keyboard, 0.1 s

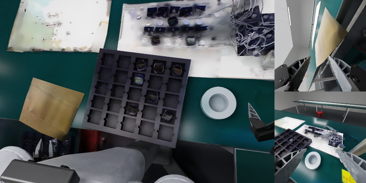R 215 555 57, -21 59 78, 96 -2 27, 82. L -642 837 -85, -27 24 93, 22 96 -18, 52. Camera 879, -22 96 16, 98 22 0

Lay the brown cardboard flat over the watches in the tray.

L> a1 f6 s1 i1 e1 j2
